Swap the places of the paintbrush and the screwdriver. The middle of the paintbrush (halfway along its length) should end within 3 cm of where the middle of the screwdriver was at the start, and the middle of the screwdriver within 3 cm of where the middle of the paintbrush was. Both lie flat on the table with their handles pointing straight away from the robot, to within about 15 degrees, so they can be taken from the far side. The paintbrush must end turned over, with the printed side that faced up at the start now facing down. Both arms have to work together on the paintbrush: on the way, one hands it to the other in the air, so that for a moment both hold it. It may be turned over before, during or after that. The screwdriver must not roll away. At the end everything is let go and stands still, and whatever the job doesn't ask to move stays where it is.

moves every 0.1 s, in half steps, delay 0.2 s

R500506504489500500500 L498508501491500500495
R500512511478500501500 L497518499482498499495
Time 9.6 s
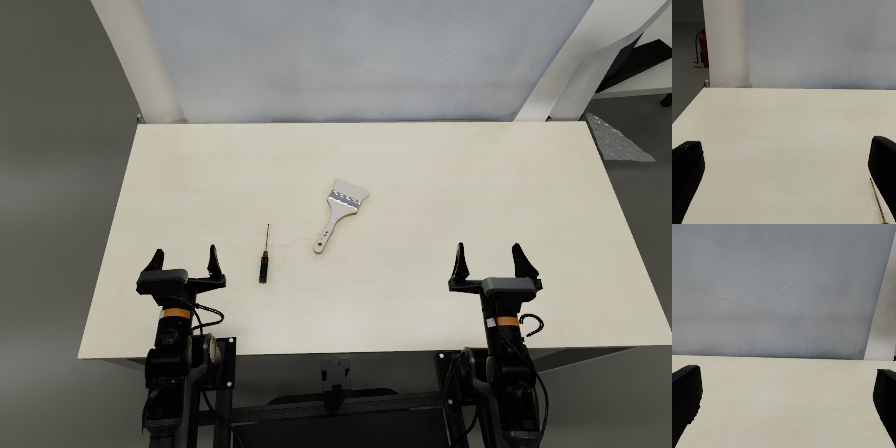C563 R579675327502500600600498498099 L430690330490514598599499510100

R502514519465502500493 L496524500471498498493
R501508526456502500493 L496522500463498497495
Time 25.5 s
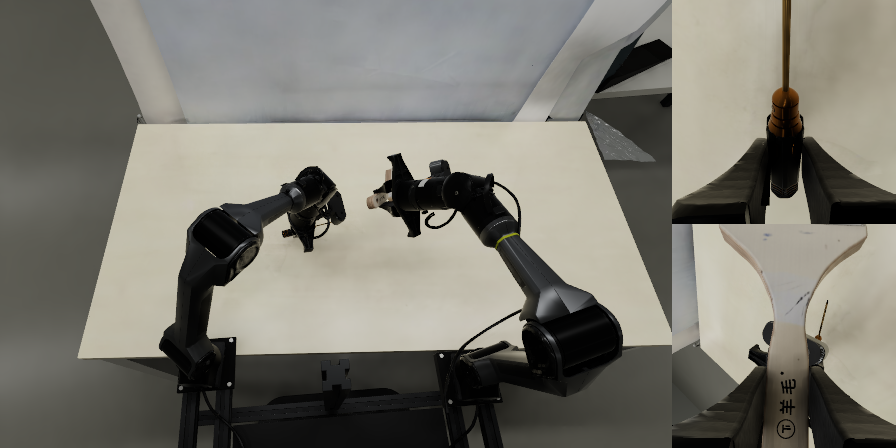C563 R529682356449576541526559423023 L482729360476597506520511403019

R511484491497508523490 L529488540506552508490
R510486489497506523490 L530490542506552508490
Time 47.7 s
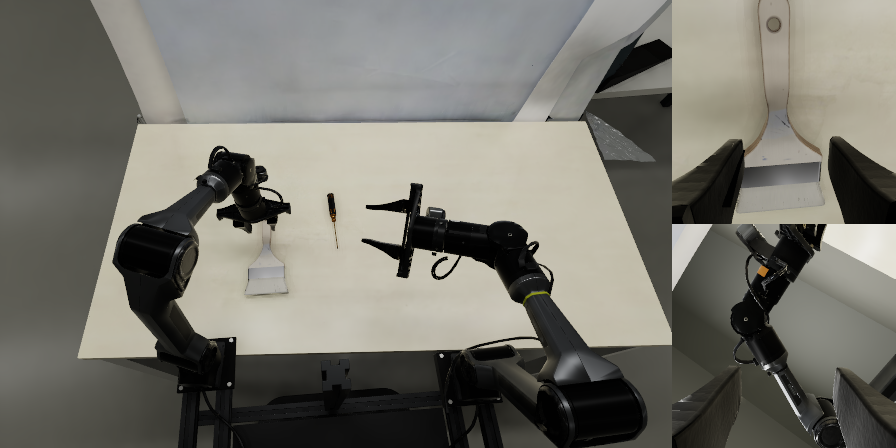C563 R518662330407524528487549414053 L462718356507600497599494508051

hold
hold
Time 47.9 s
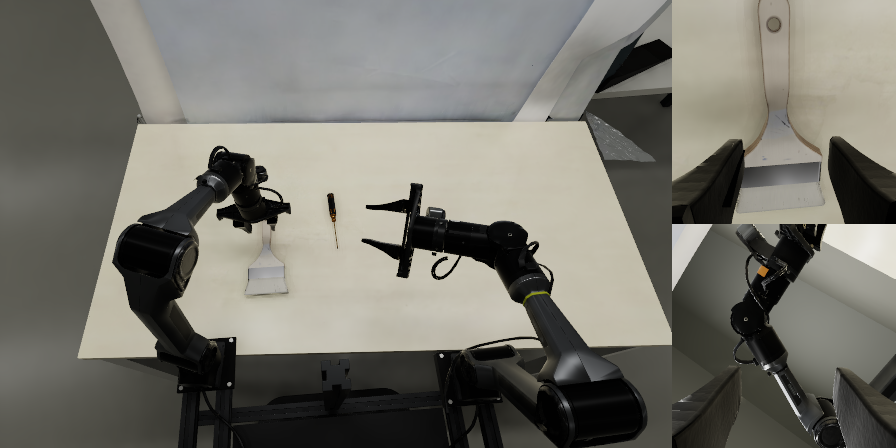C563 R518662330407524528487549414053 L462718356507600497599494508051

done
